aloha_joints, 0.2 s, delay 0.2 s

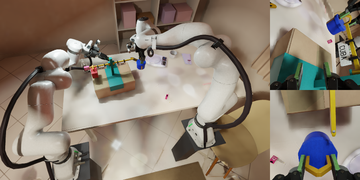R joints 18 17 12 -100 -2 116 -57, 554 -168 261, -2 2 -100, 100 0 -2, 45. L joints -9 55 -7 -61 -60 98 61, 668 83 223, -30 -86 -42, -65 -13 75, 38. Camera -306 84 1084, 57 -13 -81, -23 -97 0
[-0.162, 0.966, -0.124, -1.059, -1.047, 1.703, 1.072, 0.44, 0.318, 0.296, 0.208, -1.741, -0.034, 2.019, -1.002, 0.52]

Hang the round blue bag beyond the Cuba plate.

[-0.162, 0.966, -0.124, -1.059, -1.047, 1.703, 1.072, 0.44, 0.337, 0.361, 0.209, -1.631, -0.074, 1.983, -1.025, 0.06]
